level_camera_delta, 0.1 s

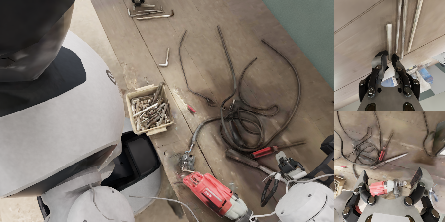R 334 555 30, 44 82 36, 65 -1 -76, 120. L -127 750 777, 1 96 -28, 4 -28 -96, 9. Camera 775, 0 94 33, 100 0 0

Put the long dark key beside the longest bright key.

L501504499500500500491
